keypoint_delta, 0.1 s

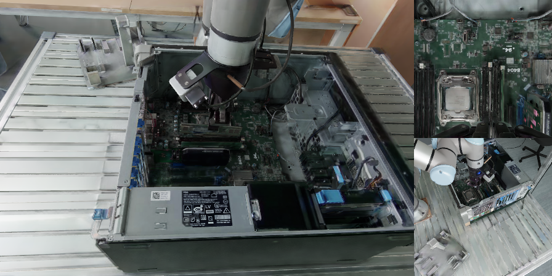R 47 407 362, -6 100 -1, 5 -1 -100, 1. Camera 494, 7 78 62, 100 -8 0

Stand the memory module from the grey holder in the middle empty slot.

R500503500500501496500501505
